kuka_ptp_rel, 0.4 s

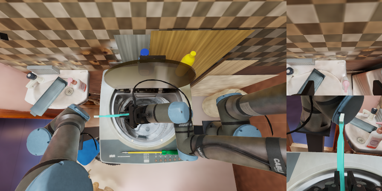R joints 4 -101 -137 18 85 -6, 116 111 171, 4 79 -61, 99 6 14, 15. L joints -46 -53 -111 -85 73 41, 369 521 421, 47 1 -88, 0 -100 -1, 88. Camera 72 9 761, 24 -1 -97, -2 -100 1

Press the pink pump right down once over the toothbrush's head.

R: GRIP(0.0)
L: PTP_REL {A1 -4.59, A2 -2.98, A3 -4.75, A4 5.72, A5 4.36, A6 -13.27}
